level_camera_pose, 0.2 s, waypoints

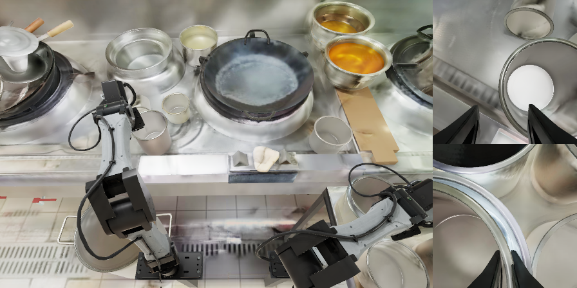R 491 722 201, 49 87 9, 20 -1 -98, 10. L -319 655 516, -26 83 48, 87 -1 50, 44. Camera 859, -2 83 56, 100 3 0
R623680300549587509520499402010 L420664379474583548587499550044

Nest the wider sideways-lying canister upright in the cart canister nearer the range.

R623681300550586507517497402000 L420664379474584548587499550044
